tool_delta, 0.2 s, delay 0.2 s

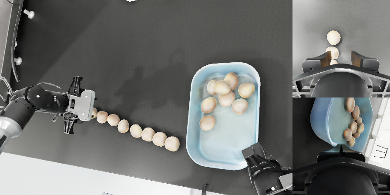R -106 623 49, -31 57 76, -24 -82 52, 0. L -578 627 199, -2 99 12, 26 -11 96, 47. Camera 693, -50 83 26, 86 52 0

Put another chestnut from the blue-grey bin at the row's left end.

R500494500503500500500 L429518489500496513508
